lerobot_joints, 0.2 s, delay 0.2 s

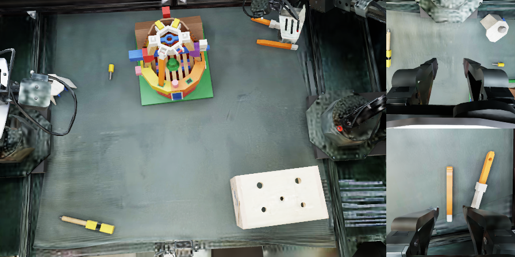R joints -62 1 33 1 55 -49, 276 -320 69, 1 0 -100, 98 -21 1, 37. L joints 0 -38 25 0 103 -2, 4 326 273, 1 0 -100, 100 1 1, 37. Camera -191 -26 901, 23 -2 -97, -5 -100 0
{"right_j1.pos": -62.1, "right_j2.pos": 1.3, "right_j3.pos": 32.9, "right_j4.pos": 0.7, "right_j5.pos": 54.5, "right_j6.pos": -49.3, "right_grip.pos": 58, "left_j1.pos": -0.4, "left_j2.pos": -38.2, "left_j3.pos": 25.3, "left_j4.pos": 0.3, "left_j5.pos": 102.8, "left_j6.pos": -1.6, "left_grip.pos": 58}

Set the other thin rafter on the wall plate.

{"right_j1.pos": -62.4, "right_j2.pos": 3.2, "right_j3.pos": 33.8, "right_j4.pos": 1.2, "right_j5.pos": 52.7, "right_j6.pos": -49.8, "right_grip.pos": 59, "left_j1.pos": -0.4, "left_j2.pos": -38.2, "left_j3.pos": 25.3, "left_j4.pos": 0.3, "left_j5.pos": 102.8, "left_j6.pos": -1.6, "left_grip.pos": 59}
